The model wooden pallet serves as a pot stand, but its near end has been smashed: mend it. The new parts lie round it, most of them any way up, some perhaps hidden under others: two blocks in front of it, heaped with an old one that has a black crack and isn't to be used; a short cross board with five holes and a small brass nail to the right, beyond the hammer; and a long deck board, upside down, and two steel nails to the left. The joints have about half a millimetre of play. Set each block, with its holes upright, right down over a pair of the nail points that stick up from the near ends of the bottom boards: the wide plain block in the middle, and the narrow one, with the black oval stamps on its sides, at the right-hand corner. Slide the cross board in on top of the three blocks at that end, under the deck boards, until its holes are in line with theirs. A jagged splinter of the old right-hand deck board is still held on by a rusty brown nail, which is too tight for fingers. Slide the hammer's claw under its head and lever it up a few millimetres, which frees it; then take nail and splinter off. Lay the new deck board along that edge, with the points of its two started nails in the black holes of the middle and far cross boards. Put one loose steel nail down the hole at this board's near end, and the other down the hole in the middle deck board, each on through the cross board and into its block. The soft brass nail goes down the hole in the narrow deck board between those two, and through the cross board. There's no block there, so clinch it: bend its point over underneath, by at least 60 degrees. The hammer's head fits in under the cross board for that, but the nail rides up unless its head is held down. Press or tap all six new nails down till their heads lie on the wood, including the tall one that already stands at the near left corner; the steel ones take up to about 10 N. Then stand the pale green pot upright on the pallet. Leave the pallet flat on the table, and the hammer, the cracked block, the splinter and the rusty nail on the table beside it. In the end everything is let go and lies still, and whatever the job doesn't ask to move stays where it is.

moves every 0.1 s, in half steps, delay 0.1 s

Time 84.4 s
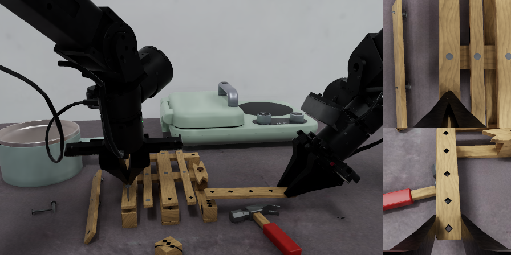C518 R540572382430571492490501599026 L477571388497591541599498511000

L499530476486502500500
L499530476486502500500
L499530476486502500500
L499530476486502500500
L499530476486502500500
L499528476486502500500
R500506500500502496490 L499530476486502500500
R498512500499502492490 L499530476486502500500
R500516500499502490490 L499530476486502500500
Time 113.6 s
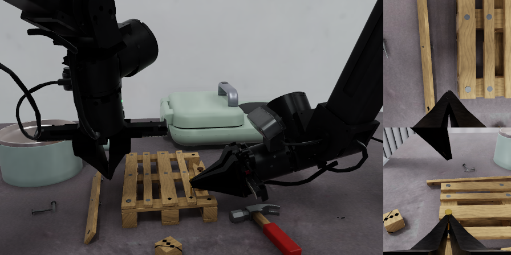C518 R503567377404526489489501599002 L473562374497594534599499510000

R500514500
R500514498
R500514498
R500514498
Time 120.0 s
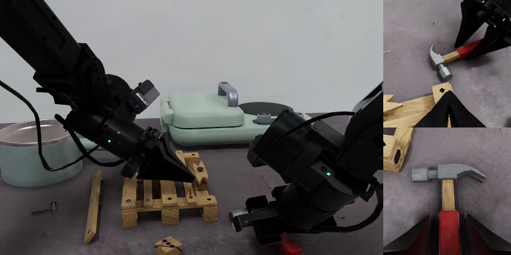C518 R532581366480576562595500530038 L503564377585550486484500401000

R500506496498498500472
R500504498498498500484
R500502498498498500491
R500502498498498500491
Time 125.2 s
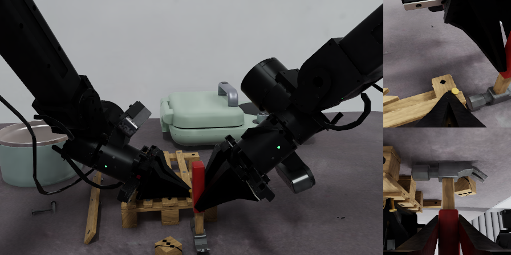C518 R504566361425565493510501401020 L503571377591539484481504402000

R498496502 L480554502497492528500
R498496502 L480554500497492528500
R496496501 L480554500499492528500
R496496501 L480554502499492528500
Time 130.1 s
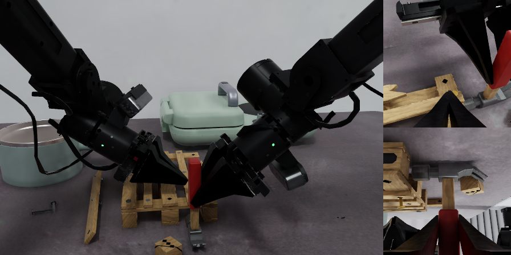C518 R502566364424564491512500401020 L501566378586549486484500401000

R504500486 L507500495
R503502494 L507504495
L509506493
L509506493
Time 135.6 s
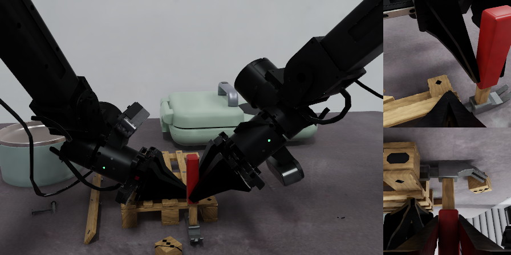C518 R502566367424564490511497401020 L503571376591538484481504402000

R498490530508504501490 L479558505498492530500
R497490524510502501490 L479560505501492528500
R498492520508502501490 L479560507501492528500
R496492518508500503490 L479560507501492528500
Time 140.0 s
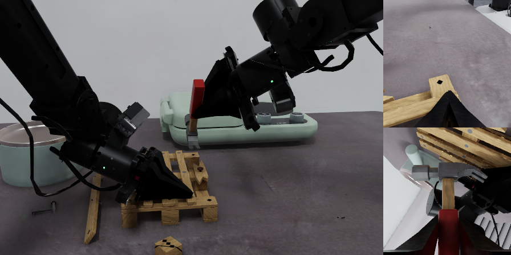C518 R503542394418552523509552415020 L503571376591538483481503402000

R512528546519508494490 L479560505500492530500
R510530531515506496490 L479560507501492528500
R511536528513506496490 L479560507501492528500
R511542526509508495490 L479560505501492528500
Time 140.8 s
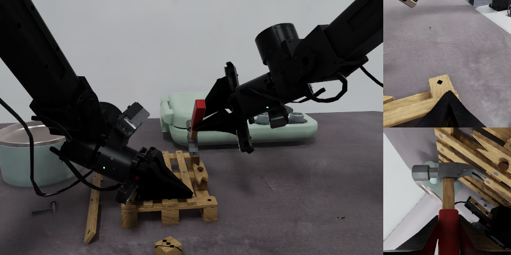C518 R504550404417546531507564424020 L503571376591538483481503402000

R511530507503508494490 L479560507501492528500
R511530507503508494490 L479560505501492528500
R511528509501508492490 L479558507501492528500
R511522509501508492490 L479560505500492530500
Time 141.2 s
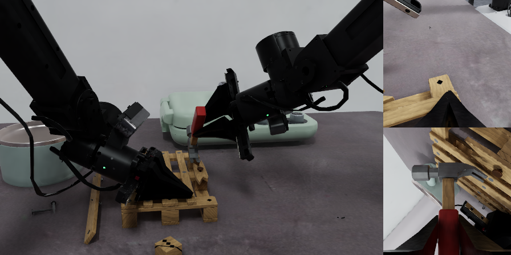C518 R504553403417546531507565424020 L503571376591538483481503402000

R511518509501508494490 L479560505500492530500
R511516509501508494490 L479560507501492528500
R511516509501508494490 L479560507501492528500
R511516509501508494490 L479560505501492528500
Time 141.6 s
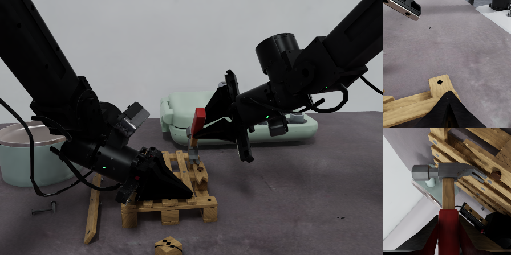C518 R504554403417546531507565424020 L503571376591538483481503402000

R511516509501508494490 L479560505501492528500
R509512507501506494490 L479560505500492530500
R503506504 L479560505498492530500
R502504500 L479560505500492530500
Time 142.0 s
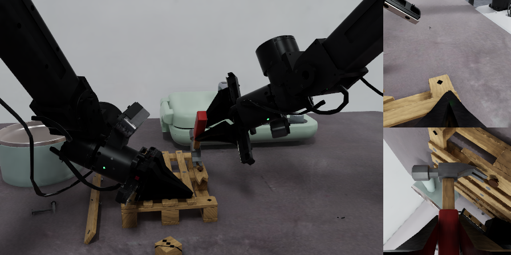C518 R505555404419547534506565424020 L503571376591538483481503402000

L479560505501492528500
L479560507501492528500
L479560505500492530500
L479560505500492530500
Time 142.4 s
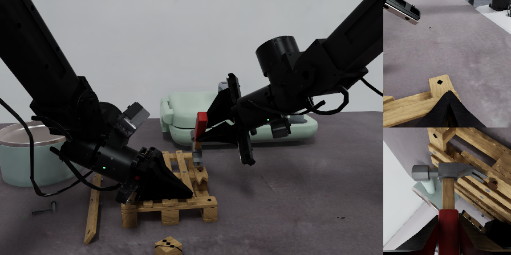C518 R506556405419548534506565424020 L503571376591538483481503402000

L479560507500492530500
R501502494 L479560507501492528500
R501504488502498500490 L479560505501492528500
R501500492 L479560505501492528500
R499498490 L479560505500492530500
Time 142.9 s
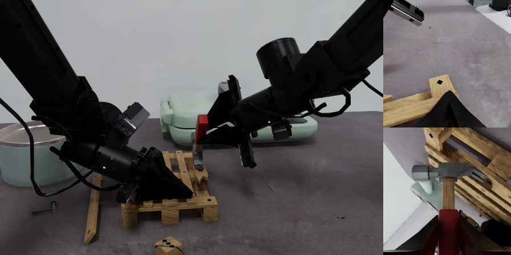C518 R506557403419548534507565425020 L503571376591538483481503402000

R500498486 L479560505500492530500
R499498488 L479560505500492530500
R501500488 L479560507500492530500
R502500486 L479560507501492528500
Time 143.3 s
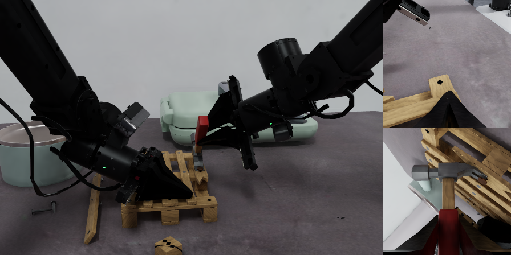C518 R506556401419548534508566425020 L503571376591538483481503402000

R501500488 L479560505501492528500
R501500494 L479560505501492528500
L479560505500492530500
L479560505500492530500
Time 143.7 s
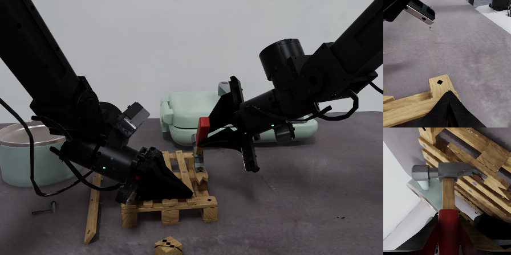C518 R506557400419548534508566426020 L503571376591538483481503402000

L479560505500492530500
L479560507501492528500
L479560507501492528500
L479560505500492530500
L479560505500492530500
R499500506488500499490 L479560507501492528500
R498498514476500497490 L479560507501492528500
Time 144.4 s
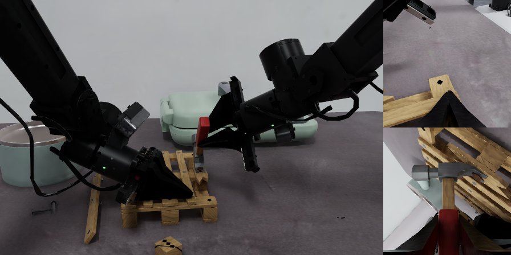C518 R506556400419548534507565425020 L503571376591538483481503402000

R498498518468498496490 L479560505501492528500
R498500516466498498490 L479560505500492530500
R498500514464498498490 L479560505500492530500
R498500514464500498490 L479560505500492530500
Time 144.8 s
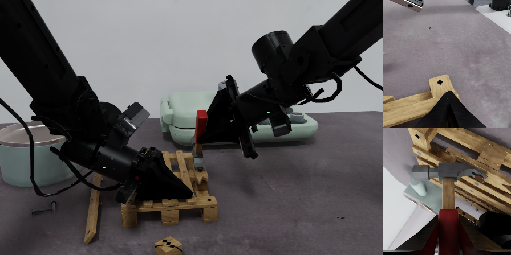C518 R506556403421556524510551414020 L503571376591538484481504402000

R498500514460502497490 L479560504499492528500
R500500514460502499490 L479560504499492528500
R500500498488500501490 L479560504499492528500
R502498482516498504490 L479560504499492528500
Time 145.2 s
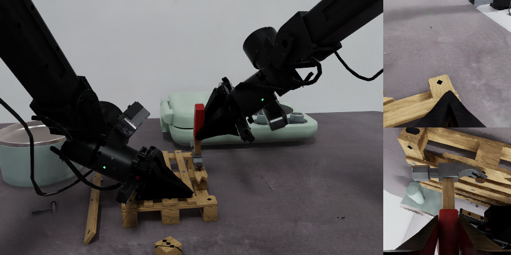C518 R505556407422561514509533406020 L503571377591538484481504402000

R501498478532498504490 L479560504499492528500
R500498484536500504490 L479560504498492530500
R500500486538500505490 L479560504498492530500
R500500486538500505490 L479560504498492530500
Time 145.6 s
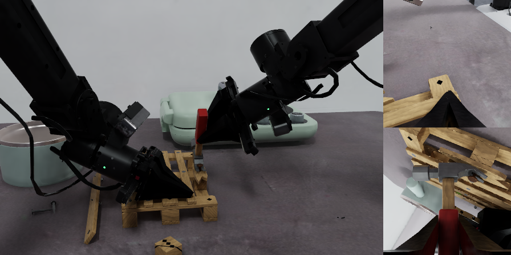C518 R506556402420556524509549413020 L503571377591538484481504402000

R498500502524500503490 L477560503498492530500
R498498518512500501490 L477560503498492530500
R497498522 L479560504498492530500
R498498518 L479560504498492530500
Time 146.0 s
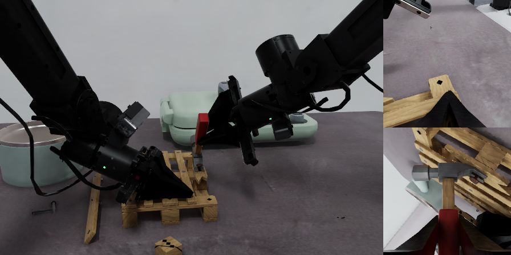C518 R506556402419551530507559420020 L503571377591538484481504402000

R498496516 L479560504498492530500
R498494518506498501490 L477560503498492530500
R500492520508498501490 L477560503496492530500
R498490518508498501490 L479560504499492528500
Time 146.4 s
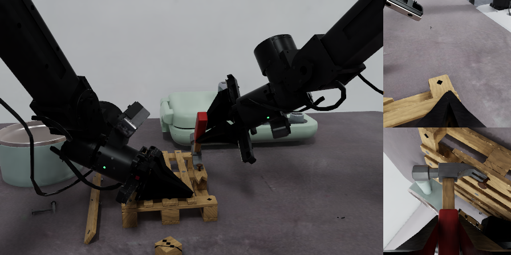C518 R506556404420551531508561421020 L503571377591538484481504402000

R497490512506498501490 L479560504499492528500
R497492508 L479560504499492528500
R499494506 L479558504499492528500
R499496506 L479560504499492528500
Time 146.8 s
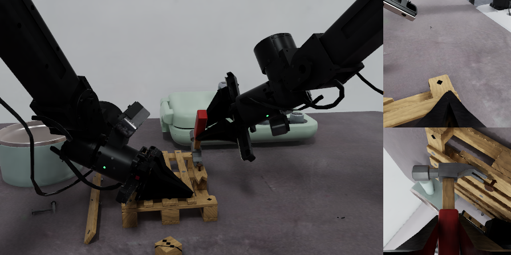C518 R505555406419550532508562422020 L503571377591538484481504402000

R500496504 L479560504499492528500
R500496504 L479560504499492528500
R500498504 L479560504498492530500
L479560504498492530500
L479560504498492530500
L479560504498492530500
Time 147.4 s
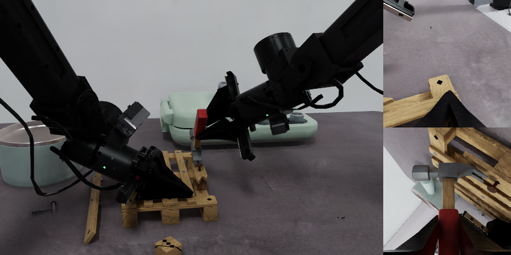C518 R505555406419550532508563423020 L503571377591538484481504402000

L477560503498492530500
R505480509505498495490 L483538504498492530500
R512462518507496489490 L488516503499492528500
R528480516511494477490 L493492509497492528514
R540508505514490467490 L501470512497494524507
R546530500515490462490 L503470539501496528515
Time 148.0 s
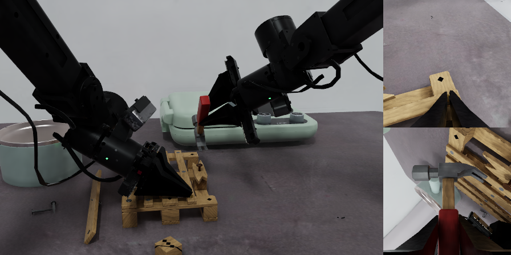C518 R508550409422554532516566427020 L502570377586550486483502401006

R547530498515488462490 L503480561502498532511
R532516500511492473490 L497502542499498526507
R532516500513492473490 L495508538499498528508
R536518500516490470490 L501500555500500534507
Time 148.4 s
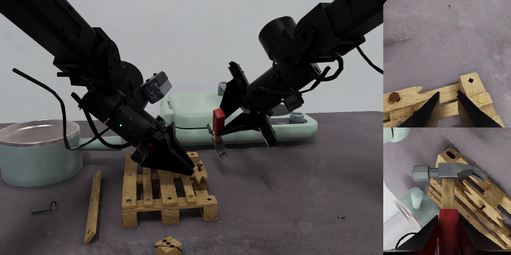C518 R515555409432566532534567434020 L503565387576564489485502401019

R530514502511494475490 L499498542503500527500
R532516502511494473490 L495504538501500528500
R538518501514490469490 L497502556500500534500
R532514502511494475490 L497502542501502526500
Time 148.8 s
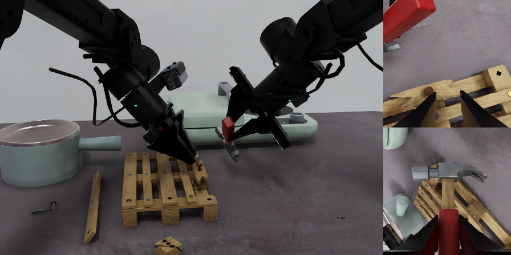C518 R520558409441574533548565441020 L504564399563577492485502401024

R534514502513494473490 L493508505496502514500
R540518503516492468490 L495510493496502503500
R548524502517490462490 L498508498
R551530498517488458490 L500506498
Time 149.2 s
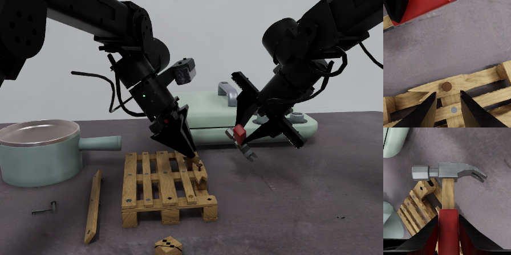C518 R526561410452579538562561450020 L504564402556582492484501401024

R553530498517488458490 L500504498
R552528500517488458490
R550526502517488460490
R550522502519488460490
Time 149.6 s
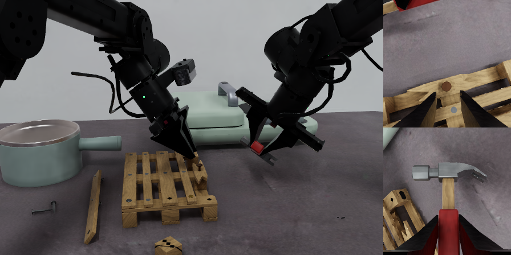C518 R535566410469585543579548462020 L504564402556582492484501401024

R550522504519490460490
R550520506521490458490
R550520506521490458490
R552518506521488460490
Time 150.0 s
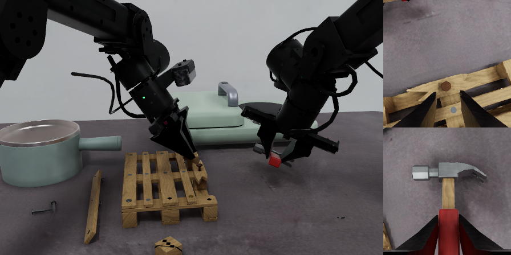C518 R543571410485585550591531474020 L504564401557582491484501401024

R552518506521490460490
R550516506519492462490
R535508506514496471490
R526508505511496479490
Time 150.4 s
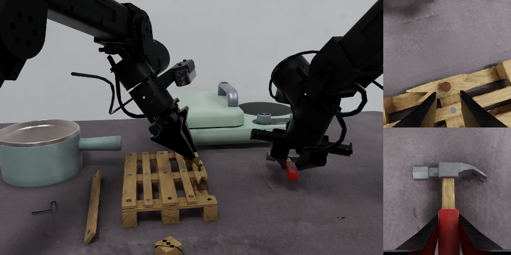C518 R551575411499581558598513484020 L504564401557582491484501401024

R522514505510498483490
R522518501508500485490
R522514503508500487490
R518508502508500487490
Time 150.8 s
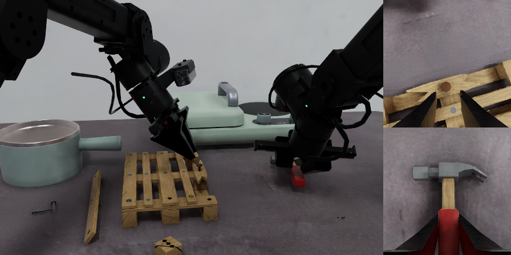C518 R553578411503579561599506488020 L504564401557582491484501401024

R516510502505502491490
R512514499503504494490
R510516499500504496490
R510510499500504496490
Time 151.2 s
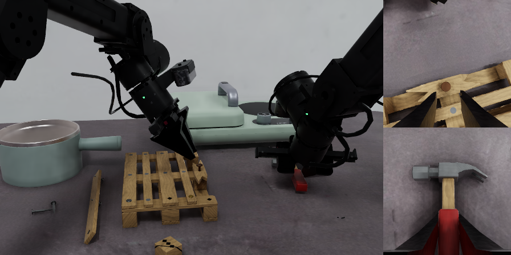C518 R555580412505577563599503490020 L504564401557582491484501401024

R508506497
R509506495
R509506495
R509506495
R509506495
R509506495
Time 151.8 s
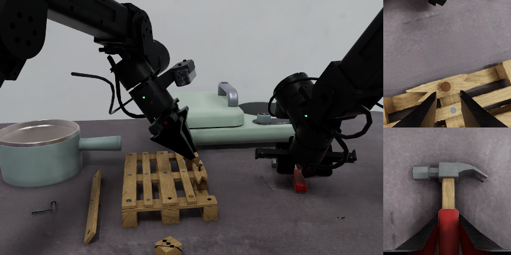C518 R555580412505577564599502489020 L504564401557582491484501401024

R507504495
R505504495
R502504496
R500502496
